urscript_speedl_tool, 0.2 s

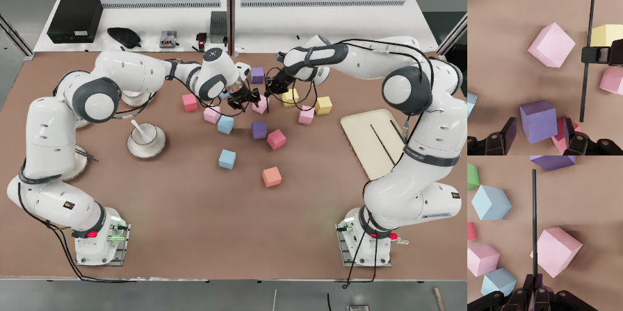R 161 990 827, -52 85 -1, 85 52 0, 5. L 78 969 734, 42 91 4, 90 -42 8, 57. Camera 1119, 0 89 45, 100 0 0

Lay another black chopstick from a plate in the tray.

speedl(in_tool([-0.036, 0.073, -0.040, -0.12, -0.02, -0.02]), a=5) # right
rq_move(255) # right
speedl(in_tool([-0.016, -0.098, -0.040, 0.07, 0.08, -0.16]), a=5) # left
rq_move(83) # left
